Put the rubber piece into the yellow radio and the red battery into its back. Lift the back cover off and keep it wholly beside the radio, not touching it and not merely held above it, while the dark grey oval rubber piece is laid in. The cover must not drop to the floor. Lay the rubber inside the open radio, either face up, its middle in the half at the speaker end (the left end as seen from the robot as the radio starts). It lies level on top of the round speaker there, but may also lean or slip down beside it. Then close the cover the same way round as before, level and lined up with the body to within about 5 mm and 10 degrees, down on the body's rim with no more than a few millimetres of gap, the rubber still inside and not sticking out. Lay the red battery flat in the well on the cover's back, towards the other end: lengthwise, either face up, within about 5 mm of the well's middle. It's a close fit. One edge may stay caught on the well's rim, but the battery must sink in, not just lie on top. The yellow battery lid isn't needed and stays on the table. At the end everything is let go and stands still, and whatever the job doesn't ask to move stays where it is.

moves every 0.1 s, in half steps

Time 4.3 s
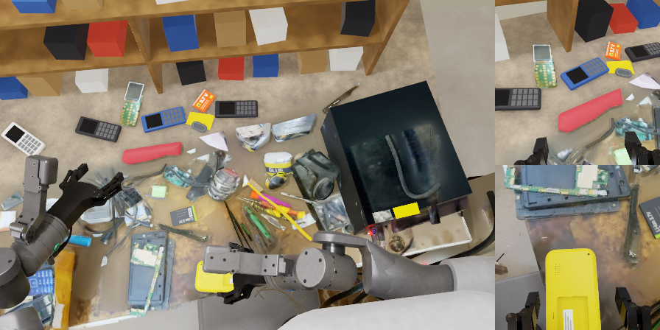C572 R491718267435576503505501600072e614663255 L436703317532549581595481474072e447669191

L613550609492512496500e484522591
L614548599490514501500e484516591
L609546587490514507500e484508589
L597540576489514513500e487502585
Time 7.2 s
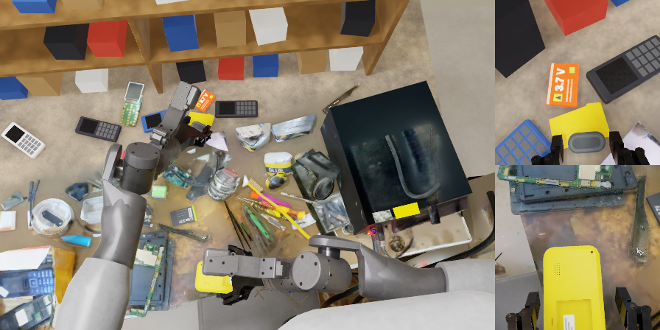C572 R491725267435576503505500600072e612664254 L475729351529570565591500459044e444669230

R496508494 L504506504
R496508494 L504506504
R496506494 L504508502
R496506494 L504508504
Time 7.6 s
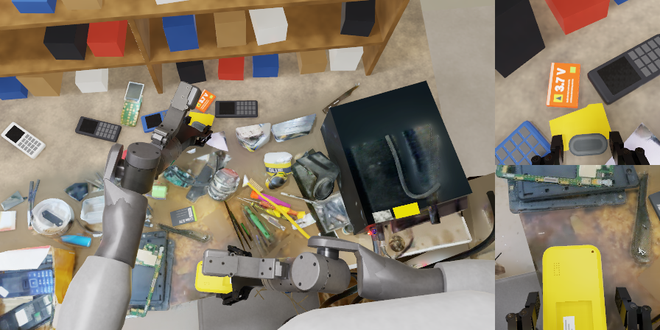C572 R490726267435576503505500600072e612664254 L475731351529570566591500459044e444670231

R496504494 L504504502
R498502494
R498500494
R498500494
R498500494
R498500494
R498500496
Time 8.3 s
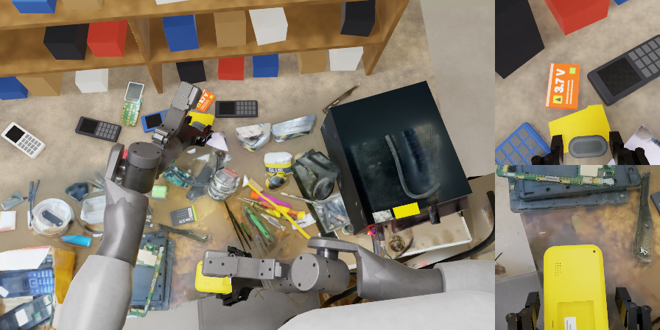C572 R490726266435576503505501600072e612664254 L475731352529569566591500459044e445670231

hold
hold
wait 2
R500500500500500500480 L502500500500498500487
R500500500500500500480 L502500500500498500487
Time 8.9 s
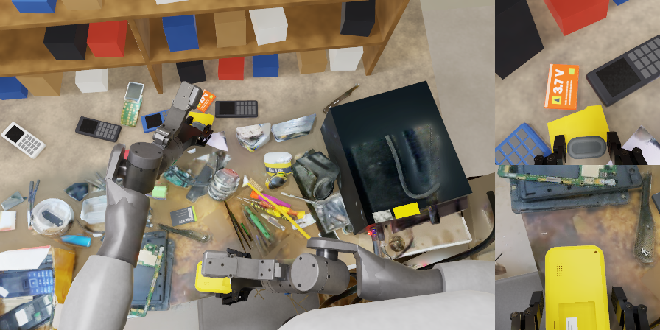C572 R490726266435576503505501600063e612664254 L476731352529569566591500459038e445670231

R500500500500500500487 L500500500500500500492
R500500500500500500492 L496500500500500500495
R500500500500500500492 L496500500500500500495
R500500500500500500492 L498500502500498500495
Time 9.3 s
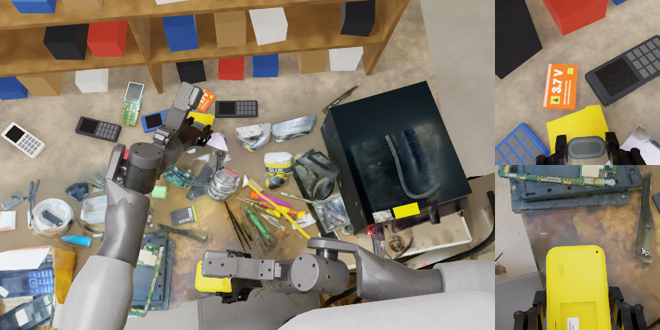C572 R490726266435576503505501600060e612664254 L476731351529569566591500459037e445670231

R500490500 L498488500500498500505
R500478500 L500476496
R500470502 L502468496
R502470506 L500468496
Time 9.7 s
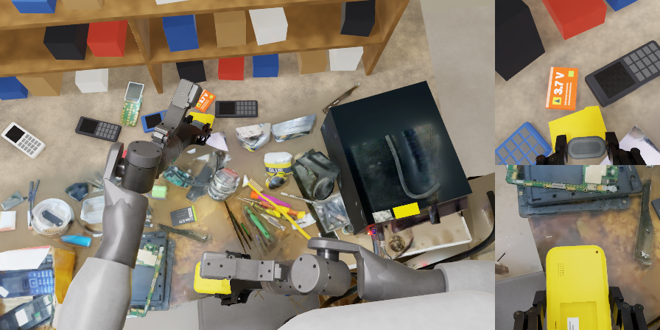C572 R490722265435576502504501600060e612664254 L476727351529570566591500460037e444670230

R502470506 L500468496
R502472506 L500468496
R500472506 L500470496
R502472506 L500470496
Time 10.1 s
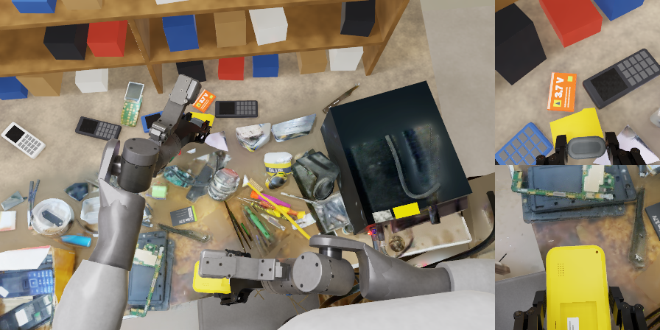C572 R490717265436576502505501600060e612664254 L476721350529570566591500460037e443669229

R500482506 L500482498
R500492506 L500492500
R502498506
R502498504
R502498504
R502500504
R502500504
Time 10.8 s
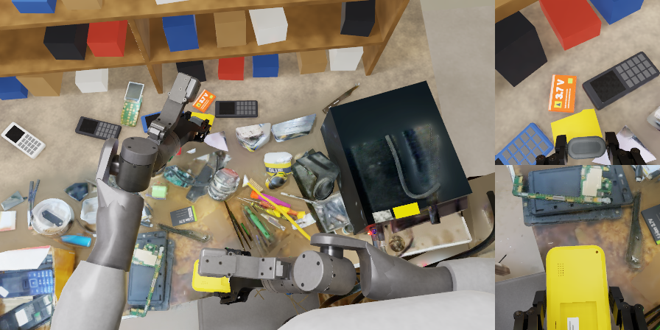C572 R490715265435576502505501600060e613663254 L476719349529569566591500460036e442669229

hold
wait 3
R515494515498504500490e512496497
R553476547496512500490e545484487
R599454580494520502490e582464473
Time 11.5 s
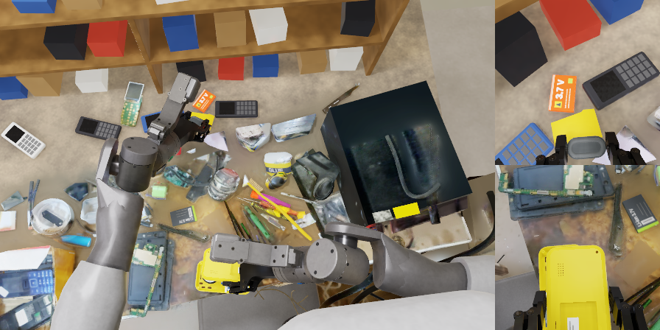C572 R498711272435576505510503599060e619660253 L476719349529569566591500460036e442669229

R630434596498522502490e604444464
R639422589504520498490e603432462
R618424564506514496490e584434467
R574448535504506498490e551454479
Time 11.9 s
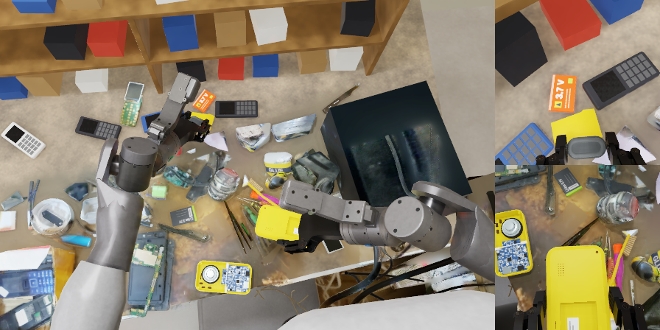C572 R522697288437576514522501598060e636649247 L476719349529569566591500460036e442669229

R529480512e521480489
R506498498
R500502494
R500500494
R500500496
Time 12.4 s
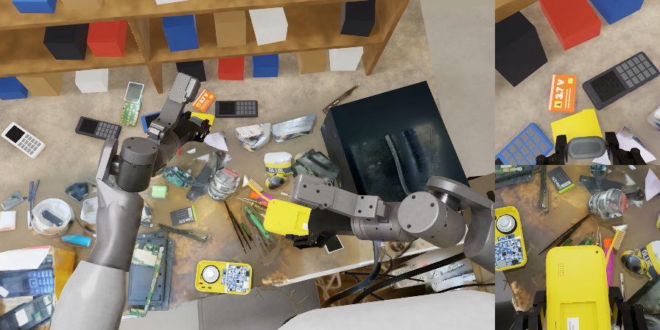C572 R524695289437576514523500597060e639647246 L476719349529569566591500460036e442669229

R500502496
hold
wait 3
L500496500502504500500e492496499
L504486496508512502500e476488495
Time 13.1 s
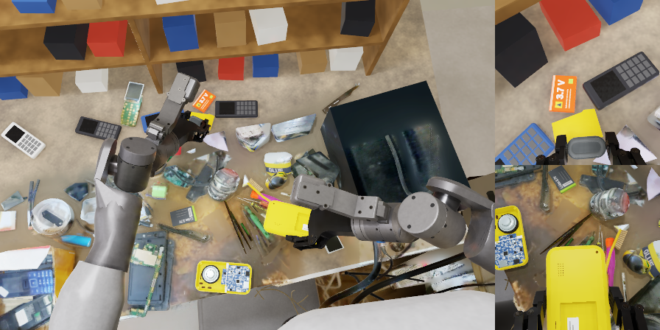C572 R524696289437576514522501597060e639647246 L476718349530568566591501458036e440668228

L511476487514526507500e455478487
L518472467515538511500e435464480
L524474443515548513500e419450475
L536482412513558511500e414436469
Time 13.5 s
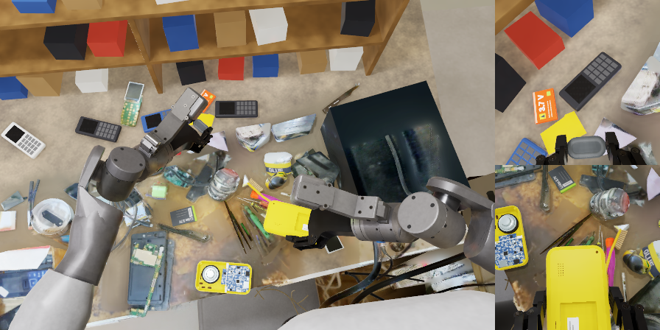C572 R524696289437576514522501597060e639647246 L479713344542564564578511438036e429662225

L536494378507564512500e412422464
L532508344499568512500e414410463
L523514319493568510500e424402463
L510518302486566507500e434398466
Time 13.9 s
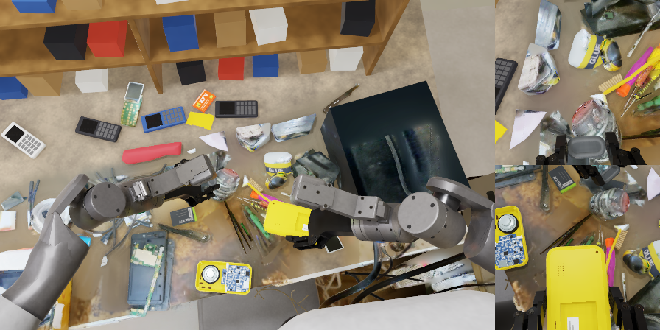C572 R524696289437576514522501597060e639647246 L487712309566566535533516407036e411642217

L497514297480560505500e448398469
L486506311480550503500e460406471
L482498337482540501500e471418476
L484496373484530499500e483438483
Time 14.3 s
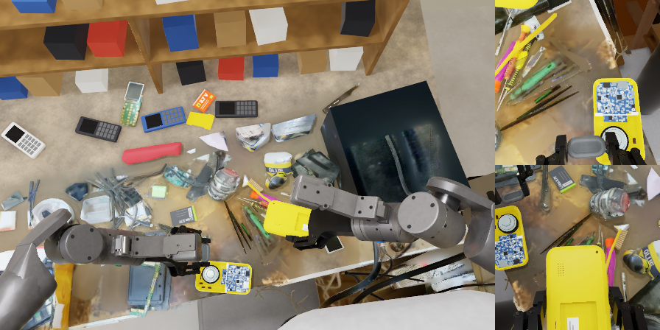C572 R524696289437576514522501597060e639647246 L485713273572569502500504400036e403625212

L489496423490518499500e491464491
L494498470496506500500e496486496
L499500492
hold
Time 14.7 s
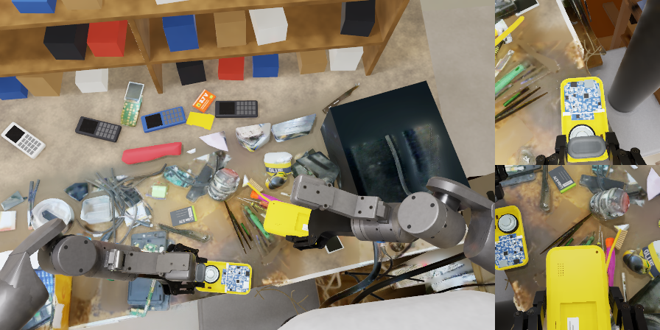C572 R524696289437576514522501597060e639647246 L483712267572569497495501400036e402621211

hold
hold
L504510500
L506522500
L506526498
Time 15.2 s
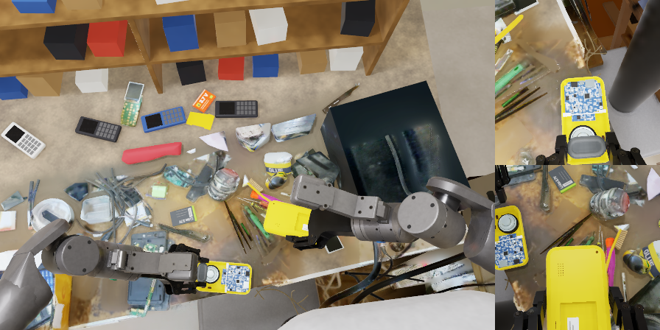C572 R524696289437576514522501597060e639647246 L484715267572569497495501400036e403623211

L506524500
L504522500
L504520500
L504516498
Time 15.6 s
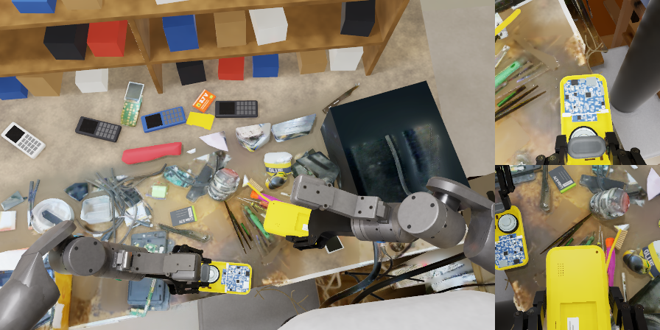C572 R524696289437576514522501597060e639647246 L485718267572569497495501400036e404626212

L504514498
L502516500
L502514500
L502514500
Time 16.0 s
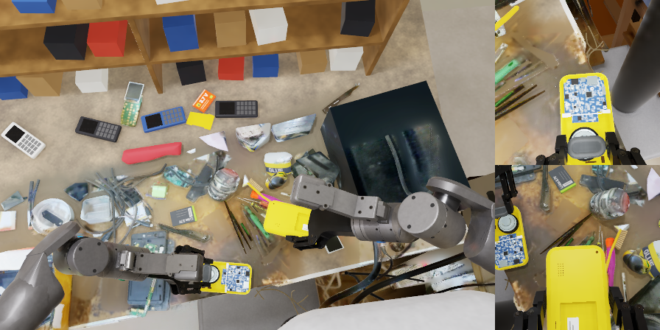C572 R524696289437576514522501597060e639647246 L486721267572569497495501400036e404628212

L502512498
L502512498
L502510498
L502510500
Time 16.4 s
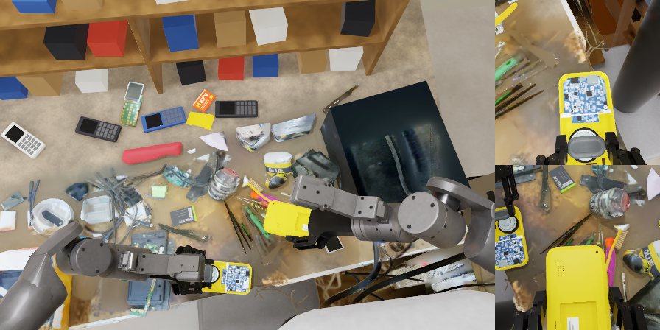C572 R524696289437576514522501597060e639647246 L486722267572569497495501400036e405629212

L502512500
L502512500
L502510498
L502510498
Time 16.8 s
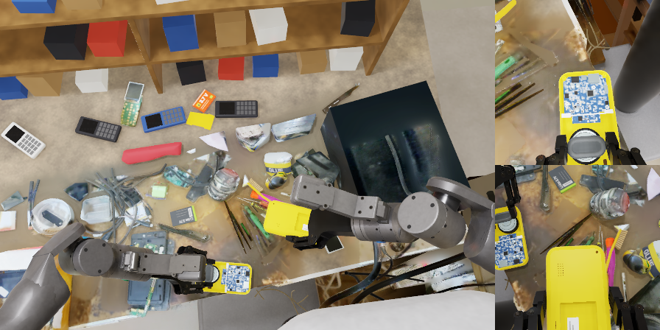C572 R524696289437576514522501597060e639647246 L486724267572569497495501400037e405631212

L502510498
L504510500
L502512500
L502508500
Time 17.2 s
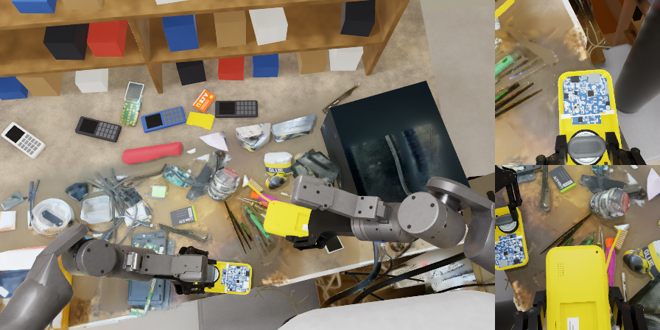C572 R524696289437576514522501597060e639647246 L487726267572569497495501400037e406632213

L500504500
hold
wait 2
L500502500500500502536
L500500500500500500536
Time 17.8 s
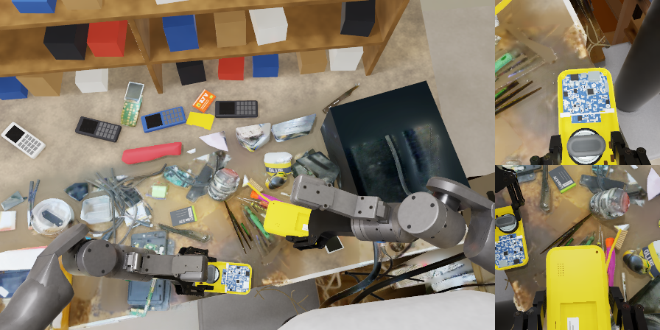C572 R524696289437576514522501597060e639647246 L487726267572569496495500400056e406632213

L502486500500502500525
L500476500500500500507
L500468502
L498470502
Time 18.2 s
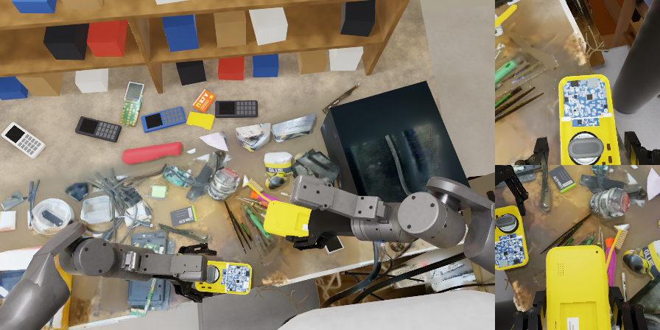C572 R524696289437576514522501597060e639647246 L487722267572569496495500400072e405629212

L500470500
L498468500
L498468502
L498480502
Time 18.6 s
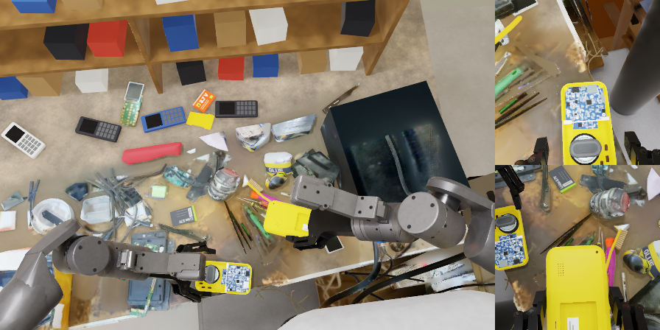C572 R524696289437576514522501597060e639647246 L487717267572569496495500400072e403626212

L500480500
L500474500
L500468502
L498468502
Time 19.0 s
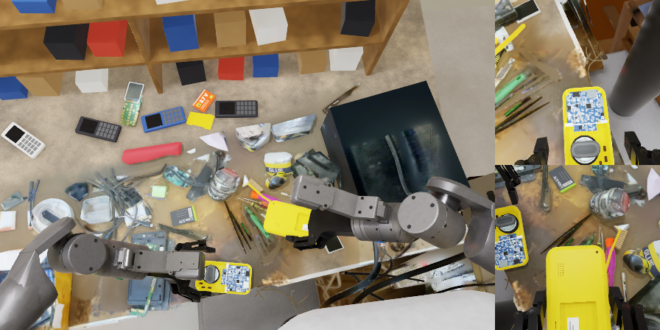C572 R524696289437576514522501597060e639647246 L487711267572569497495500400072e403622211

L498468500
L498470500
L500470500
L500480502
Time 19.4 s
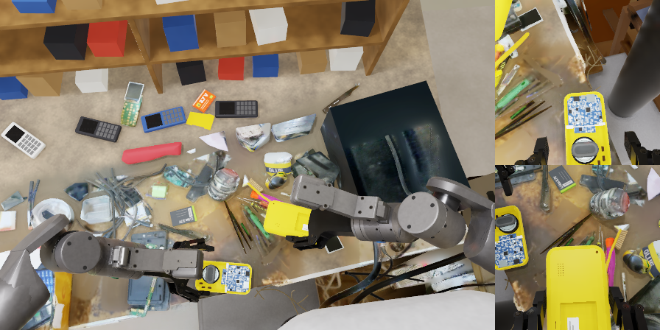C572 R524696289437576514522501597060e639647246 L487706267572569497495500400072e402618211

L500492502
hold
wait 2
L497500514500498500500e502506502
L493508554506488502500e505524508
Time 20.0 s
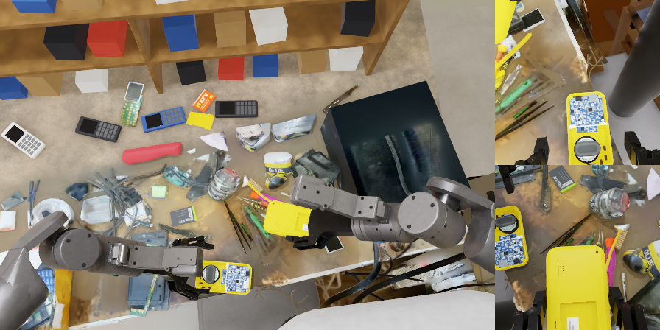C572 R524696289437576514522501597060e639647246 L487705268572569497495500400072e402618211

L485520611512474503500e511548517
L476524659516464503500e518570529
L468524692518454503500e530584540
L461518712518446501500e541592549
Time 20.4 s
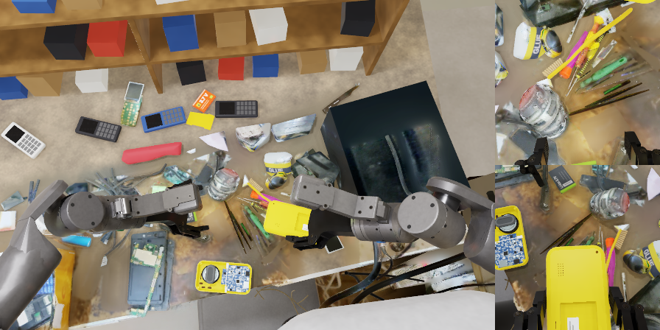C572 R524696289437576514522501597060e639647246 L481710303567570526525512404072e407634218

L456516716514440497500e554596558
L457516708508438495500e566592566
L462522684502440492500e576582573
L472526657497444490500e582570573
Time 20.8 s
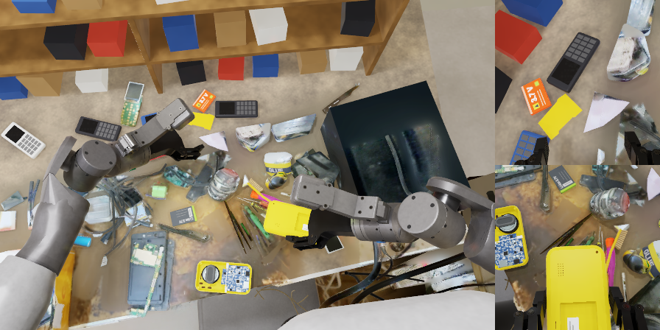C572 R524696289437576514522501597060e639647246 L473715343551566555564514424072e420651231

L484534625491450489500e584556569
L500536594487458489500e580542563
L510536565487468489500e569530552
L513530543489478491500e554518539
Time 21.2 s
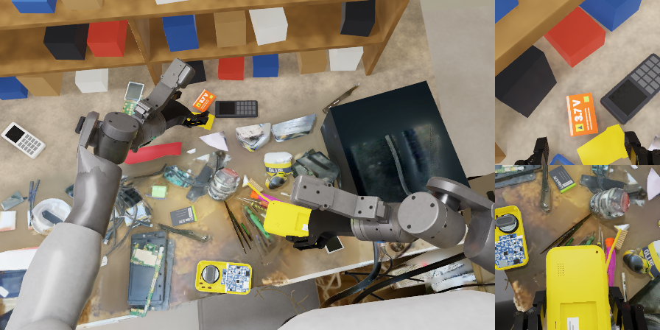C572 R524696289437576514522501597060e639647246 L473722360540568561582502443072e435660242

L509520523492486496500e533510524
L503508510496494500500e513504509
hold
hold
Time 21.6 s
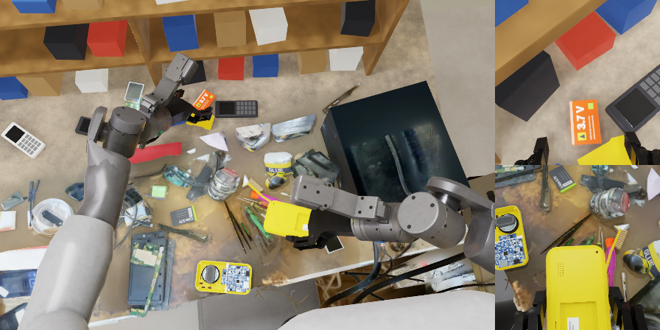C572 R524696289437576514522501597060e639647246 L474724362538570561585500447072e438661245

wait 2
R488512495e490512503
R455544477498496500490e466536506
R411578448494490502490e431564512
R377592418494484502490e407576512
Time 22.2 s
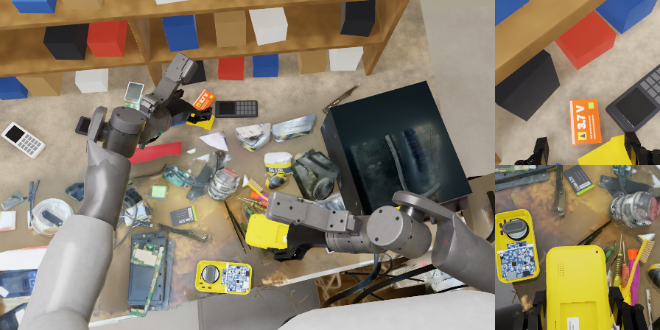C572 R513707282437577510518502598060e630655247 L474724362538570561585500447072e438661245

R366586397498478500490e397572512
R378562398502478500490e405556508
R418534429504484502490e436532504
R464512470502492502490e474512502
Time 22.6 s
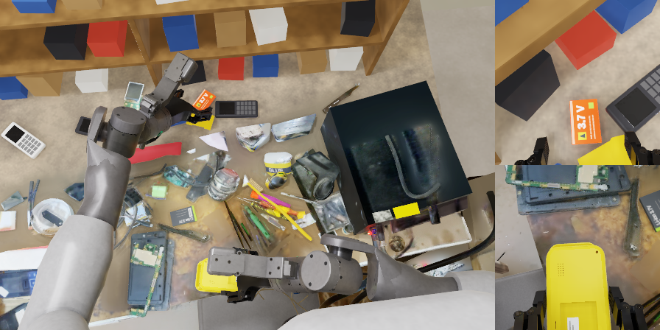C572 R493718266436576503506501600060e614665248 L474724362538570561585500447072e438661245

R490502497
R496498504
R498496502
hold
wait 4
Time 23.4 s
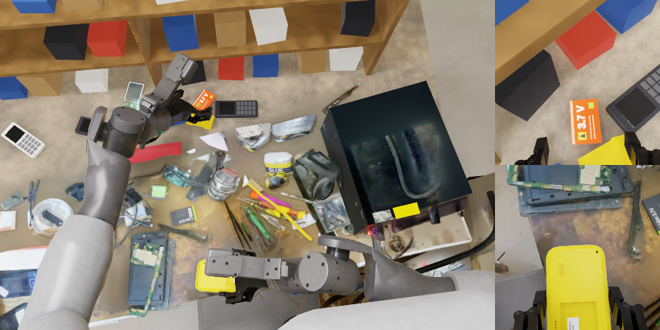C572 R492719266436576503505501600060e614665248 L474724362538570561585500447072e439661245

R496506500 L502504504500500500467
R496512500 L506510506500500500467
R496516500 L508512506502500500478
R498514498 L506512504500500500495
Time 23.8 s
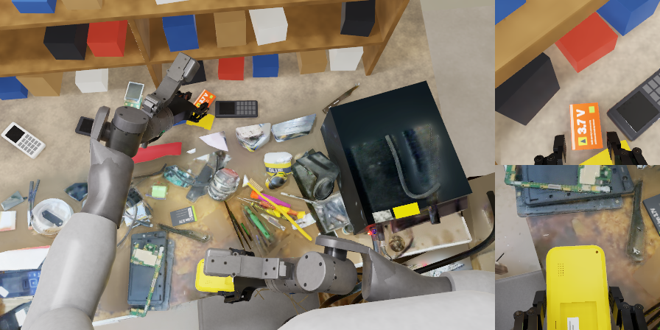C572 R492720266435576503505501600060e613666248 L474726363538569561585500447039e440661246

R498512498 L504512504
R498512498 L504510506
R498512498 L504510504
R498512498 L504508504
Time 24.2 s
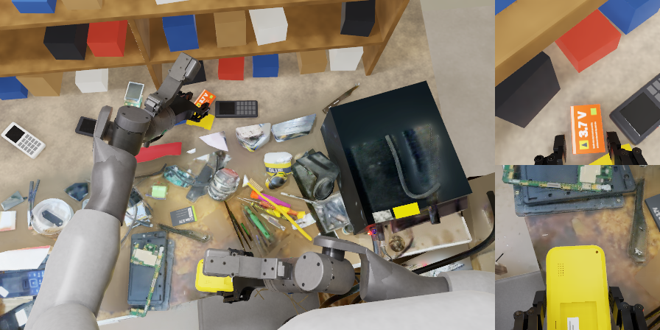C572 R491722266435576503505501600060e613666248 L475727364538570561585500447039e441661248

R498512498 L504508504
R498510498 L506508504
R498510498 L504508502
R498510498 L504508502
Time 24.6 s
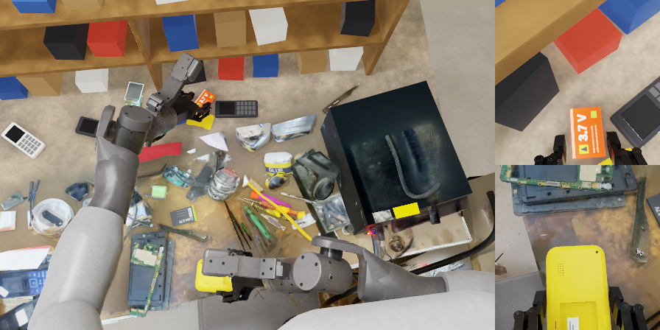C572 R491724266435576503505501600060e612666248 L475729365538570561585500447039e442661249

R500510496 L504508504
R500510496 L504508504
R498512498 L504506502
R498512498 L504506502
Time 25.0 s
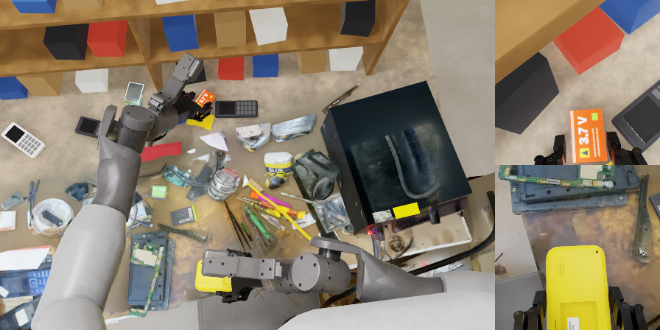C572 R490725266435576503505501600060e611666248 L476730366538570561585500447039e443661250

R498510498 L504508504
R500506498 L502506502
R500504498
hold
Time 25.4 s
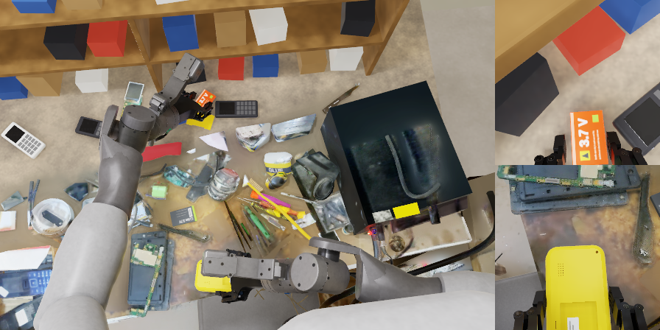C572 R490726266435576503505501600060e611667248 L476731367538570561585500447039e444661250

hold
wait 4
R500500500500500500514 L500500500500500500487
R500500500500500500513 L500500500500500500487
R500500500500500500510 L500500500500500500492
